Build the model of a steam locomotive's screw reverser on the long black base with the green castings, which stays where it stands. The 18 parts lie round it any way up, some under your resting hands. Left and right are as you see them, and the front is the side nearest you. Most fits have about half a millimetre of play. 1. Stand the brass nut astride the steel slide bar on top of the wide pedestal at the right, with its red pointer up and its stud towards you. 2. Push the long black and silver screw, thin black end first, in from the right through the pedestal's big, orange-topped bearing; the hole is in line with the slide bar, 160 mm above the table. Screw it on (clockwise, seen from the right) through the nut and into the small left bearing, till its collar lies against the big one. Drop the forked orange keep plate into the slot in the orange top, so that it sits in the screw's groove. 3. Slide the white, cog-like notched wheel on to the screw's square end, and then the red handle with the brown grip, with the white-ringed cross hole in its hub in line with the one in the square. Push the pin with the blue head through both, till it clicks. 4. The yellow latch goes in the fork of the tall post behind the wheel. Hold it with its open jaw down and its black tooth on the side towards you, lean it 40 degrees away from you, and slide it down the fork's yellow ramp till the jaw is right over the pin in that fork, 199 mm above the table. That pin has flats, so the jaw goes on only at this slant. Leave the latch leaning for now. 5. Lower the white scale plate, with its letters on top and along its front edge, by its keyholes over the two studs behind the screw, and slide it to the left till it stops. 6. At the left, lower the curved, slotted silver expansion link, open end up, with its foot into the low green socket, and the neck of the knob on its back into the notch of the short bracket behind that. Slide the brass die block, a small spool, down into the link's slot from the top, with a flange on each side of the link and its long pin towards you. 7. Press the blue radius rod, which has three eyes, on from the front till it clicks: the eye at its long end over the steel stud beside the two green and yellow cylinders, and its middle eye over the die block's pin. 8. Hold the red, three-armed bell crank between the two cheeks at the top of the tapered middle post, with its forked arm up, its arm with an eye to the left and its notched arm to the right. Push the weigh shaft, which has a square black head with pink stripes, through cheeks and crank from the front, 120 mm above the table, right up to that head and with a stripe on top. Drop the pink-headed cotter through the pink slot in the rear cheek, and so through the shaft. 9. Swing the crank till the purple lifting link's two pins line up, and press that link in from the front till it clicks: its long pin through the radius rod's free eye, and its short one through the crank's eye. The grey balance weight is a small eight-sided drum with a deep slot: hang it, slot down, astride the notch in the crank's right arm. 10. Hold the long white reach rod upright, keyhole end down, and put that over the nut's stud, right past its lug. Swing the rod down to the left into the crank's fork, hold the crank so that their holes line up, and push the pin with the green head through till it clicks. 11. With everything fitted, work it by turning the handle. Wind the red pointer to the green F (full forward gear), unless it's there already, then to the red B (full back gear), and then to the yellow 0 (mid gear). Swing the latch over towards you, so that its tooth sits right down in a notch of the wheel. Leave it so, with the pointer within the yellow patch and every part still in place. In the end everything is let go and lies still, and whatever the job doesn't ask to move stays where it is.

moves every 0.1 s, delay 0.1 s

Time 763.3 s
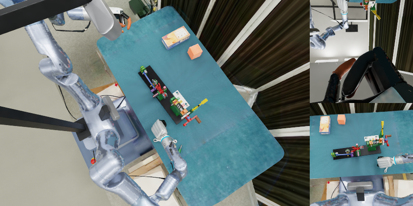C576 R511748267505598483430515570028e494672183 L463664382558503419582499558023e389600368

R501504489502518507500
R501504489502518507500
R502504488501518507500
R502504488501518507500
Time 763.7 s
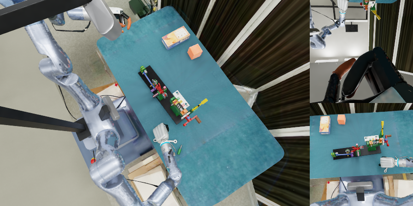C576 R512750262490598485450508586028e485674178 L463664382558503419582499558023e389600368

R502504489502518506500
R501504489502519506500
R501504488501519507500
R502504488501518506500
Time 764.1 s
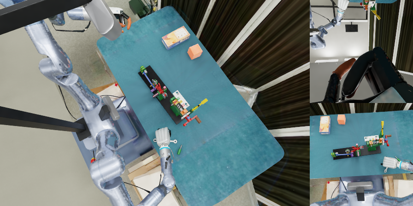C576 R512752256478597491474503597028e475675174 L463664382558503419582499558023e389600368

R501504488501518506500e474504495
R500507489501518506500
R501509490500516504500
R499506494500510502500
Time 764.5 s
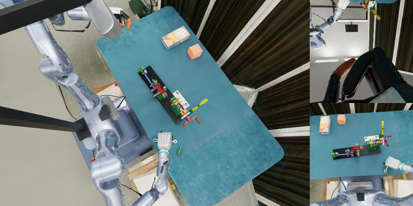C576 R513755251468595499500501600028e466676172 L463664382558503419582499558023e389600368

R498506499501503501500
R497507501
R497507501
R496506501500501500500
